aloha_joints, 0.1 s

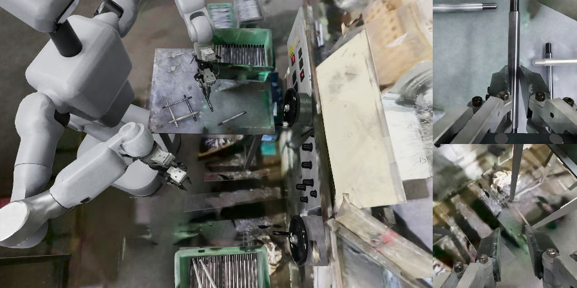R joints 43 27 -68 126 154 -16 82, 469 -226 165, 50 -11 -86, -14 -99 4, 28. L joints 96 24 -55 -125 -97 41 9, 374 189 102, 21 -38 -90, -74 -67 12, 12. Camera 639 -365 1113, -13 33 -94, 93 37 0
[1.670, 0.428, -0.951, -2.176, -1.686, 0.720, 0.148, 0.14, 0.755, 0.473, -1.193, 2.204, 2.688, -0.283, 1.428, 0.31]

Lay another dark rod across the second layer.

[1.455, 0.383, -0.758, -2.347, -1.787, 0.715, 0.023, 0.00, 0.783, 0.445, -1.186, 2.077, 2.708, -0.278, 1.483, 0.32]
